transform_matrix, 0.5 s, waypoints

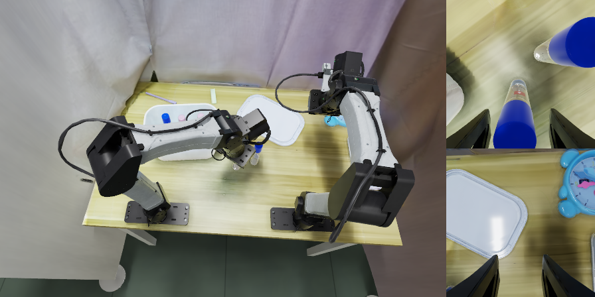R 312 -260 196, 48 -2 -88, -5 -100 0, 41. L 175 -17 109, 24 -17 -96, -57 -82 0, 53. Camera -187 26 833, 47 1 -88, 4 -100 2
right matrix: 0.876 -0.049 0.479 0.312 -0.044 -0.999 -0.022 -0.260 0.480 -0.002 -0.877 0.196; gripper: 0.041
left matrix: 0.788 -0.566 0.242 0.175 -0.541 -0.825 -0.165 -0.017 0.293 -0.001 -0.956 0.109; gripper: 0.053

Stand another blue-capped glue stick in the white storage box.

right matrix: 0.876 -0.045 0.480 0.311 -0.038 -0.999 -0.026 -0.259 0.480 0.005 -0.877 0.196
left matrix: 0.791 -0.565 0.236 0.175 -0.540 -0.825 -0.165 -0.019 0.288 0.003 -0.958 0.123; gripper: 0.017
